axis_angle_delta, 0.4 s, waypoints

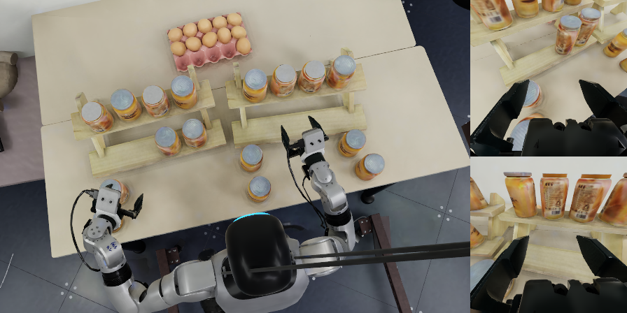R 345 -177 150, 96 18 -20, 18 -98 -1, 74. L 244 294 137, 72 -38 -57, -46 -89 2, 81. Camera 12 48 1270, 24 -4 -97, -17 -99 0

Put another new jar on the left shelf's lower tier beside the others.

right position: 0.0 0.0 0.0; gripper: 7.4
left position: -9.8 8.4 -2.9; rotation: 0.07 0.13 0.99 18.3; gripper: 8.1
